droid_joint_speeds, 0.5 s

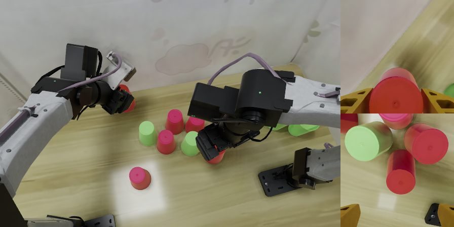R joints 59 81 68 -75 -1 46, 120 -105 140, -1 3 -100, 23 -97 -4, 77. L joints -23 91 62 -31 16 26, 335 115 109, 33 -44 -83, -81 -59 -1, 45. Camera -5 61 713, 37 -10 -92, -25 -97 0

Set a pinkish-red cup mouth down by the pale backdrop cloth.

[0.00, 0.00, -0.02, 0.01, 0.01, -0.01, 0.17, 0.00, -0.01, -0.01, 0.01, -0.01, -0.01, 0.63]
